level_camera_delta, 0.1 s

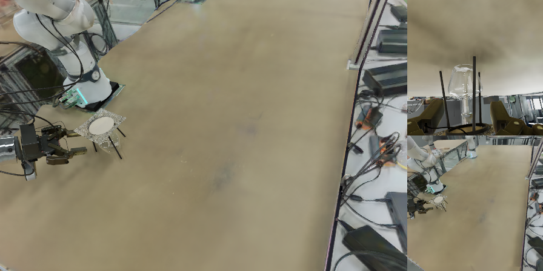R -482 654 582, 80 42 43, -45 -7 89, 63. Camera 739, -9 75 65, 99 11 0

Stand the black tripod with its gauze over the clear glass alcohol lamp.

R445479476503497498499
